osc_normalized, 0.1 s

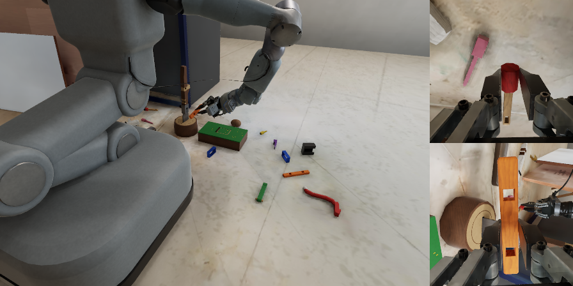R 322 -115 195, 4 88 -47, -7 47 88, 17. L 445 311 70, 6 -12 -99, 93 36 2, 18. Camera -670 -640 755, 76 33 -56, 40 -92 0

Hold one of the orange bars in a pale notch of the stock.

[0.001, 0.060, 0.030, 0.059, 0.001, -0.027, 1.00, -0.015, -0.031, 0.041, 0.002, 0.001, -0.023, 1.00]
